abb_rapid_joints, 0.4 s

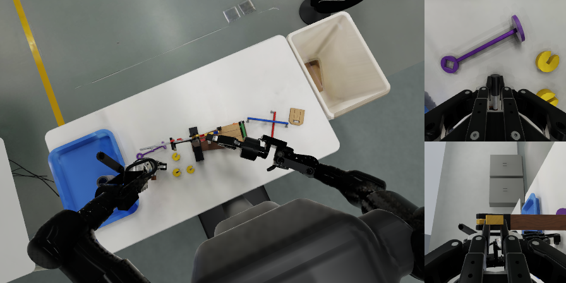R joints 5 -6 41 69 -71 8 31, 333 23 204, 58 82 1, 1 1 -100, 15. L joints -65 25 31 -75 -120 24 -18, 329 274 20, 12 -5 -99, -37 -93 0, 15. Camera 235 51 926, 11 -4 -99, -33 -94 0
T_ROB_R: MoveAbsJ [4.8,-6.4,41.3,68.8,-70.9,8.3,31.0], vmax, fine, tool0;
T_ROB_R: g_MoveTo 15.2;
T_ROB_L: MoveAbsJ [-65.0,24.9,31.5,-74.5,-119.6,23.7,-18.2], vmax, fine, tool0;
T_ROB_L: g_MoveTo 15.3;

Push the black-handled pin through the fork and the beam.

T_ROB_R: g_MoveTo 0.0;
T_ROB_L: MoveAbsJ [-72.7,31.9,30.7,-85.7,-122.9,26.8,-22.7], vmax, fine, tool0;
T_ROB_L: g_MoveTo 0.0;
